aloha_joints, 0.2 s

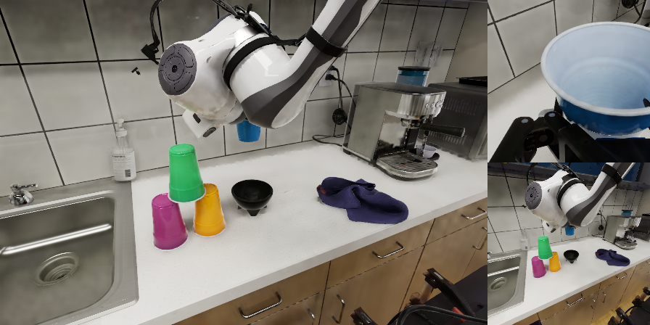R joints 5 13 19 -124 -88 119 -51, 632 83 270, 64 -64 -43, -71 -71 0, 73. Camera 46 371 451, 82 -38 -43, -42 -91 -1
[0.094, 0.229, 0.337, -2.170, -1.543, 2.084, -0.897, 0.84]

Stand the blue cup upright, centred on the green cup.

[0.143, 0.211, 0.371, -2.150, -1.477, 1.984, -0.922, 0.84]
